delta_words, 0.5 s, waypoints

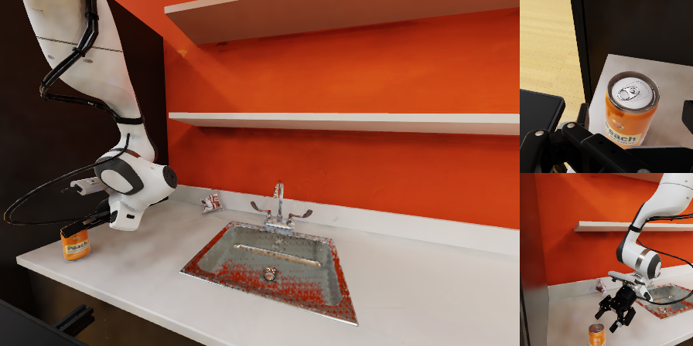R -543 281 476, -86 51 3, 3 -1 100, 88. Camera 498, 1 17 99, 100 -5 0

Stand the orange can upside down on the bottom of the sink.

R left 23 down 33 away 3 tipleft 1
